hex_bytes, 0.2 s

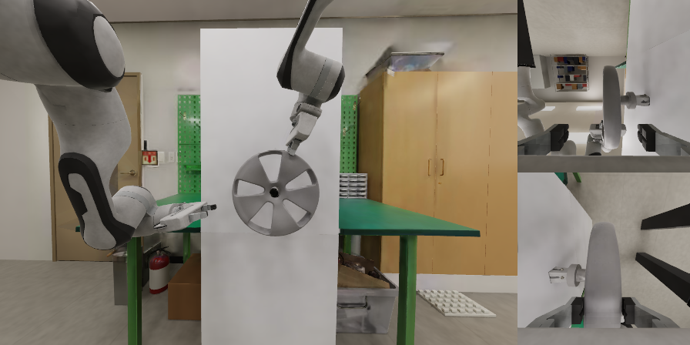R 108 -57 522, -34 94 0, -1 0 -100, 41. L -165 138 506, 98 -19 -1, 1 0 100, 78. Camera 254, 0 2 100, 100 -1 0

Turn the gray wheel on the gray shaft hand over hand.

7FF776801800800800FFF800800800800800800000
